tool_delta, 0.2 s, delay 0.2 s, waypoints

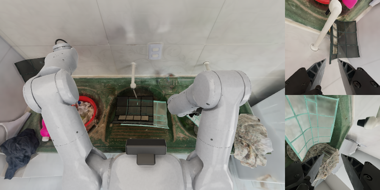R 362 753 336, 81 55 20, 42 -78 46, 45. L -536 607 576, -66 63 41, -71 -34 -61, 31. Camera 889, -2 87 49, 100 2 0

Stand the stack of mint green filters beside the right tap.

R551436464563546510501 L500500499500500500501
